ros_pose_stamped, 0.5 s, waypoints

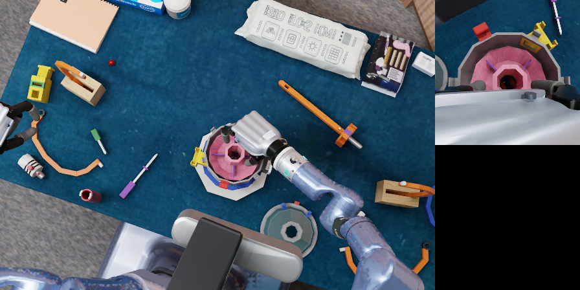R 406 -4 175, -44 25 -86, 47 88 2, 59, tips -23 68 137, -29 143 136, -29 84 76, -47 87 73, -63 88 64. L 287 420 310, 33 -65 -69, 91 3 41, 15, tips 32 90 131, 37 125 129, 36 85 76, 53 87 71, 71 91 66. Camera 214 -22 1363, 16 6 -99, 35 -94 0
right_pose: {position: {x: 0.4055, y: -0.0038, z: 0.1749}, orientation: {x: -0.229, y: -0.938, z: -0.074, w: 0.251}}
right_gripper: {position: 0.0586}
right_thumb: {thumb_x: -0.0231, thumb_y: 0.0679, thumb_z: 0.1366}
right_index: {index_x: -0.0291, index_y: 0.1434, index_z: 0.1359}
right_middle: {middle_x: -0.0294, middle_y: 0.0835, middle_z: 0.0764}
right_ring: {ring_x: -0.0472, ring_y: 0.0867, ring_z: 0.0730}
right_little: {little_x: -0.0635, little_y: 0.0882, little_z: 0.0642}
left_pose: {position: {x: 0.2874, y: 0.4199, z: 0.3104}, orientation: {x: 0.689, y: 0.607, z: -0.101, w: 0.383}}
left_gripper: {position: 0.0145}
left_thumb: {thumb_x: 0.0315, thumb_y: 0.0899, thumb_z: 0.1306}
left_index: {index_x: 0.0368, index_y: 0.1246, index_z: 0.1292}
left_middle: {middle_x: 0.0358, middle_y: 0.0847, middle_z: 0.0765}
left_ring: {ring_x: 0.0529, ring_y: 0.0868, ring_z: 0.0712}
left_little: {little_x: 0.0705, little_y: 0.0911, little_z: 0.0656}

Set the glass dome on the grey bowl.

right_pose: {position: {x: 0.3686, y: -0.0875, z: 0.2051}, orientation: {x: -0.274, y: -0.927, z: -0.079, w: 0.245}}
right_gripper: {position: 0.0658}
right_thumb: {thumb_x: -0.0231, thumb_y: 0.0681, thumb_z: 0.1366}
right_index: {index_x: -0.0291, index_y: 0.1432, index_z: 0.1359}
left_pose: {position: {x: 0.2875, y: 0.4198, z: 0.3104}, orientation: {x: 0.688, y: 0.607, z: -0.101, w: 0.383}}
left_gripper: {position: 0.0200}
left_index: {index_x: 0.0368, index_y: 0.1245, index_z: 0.1292}
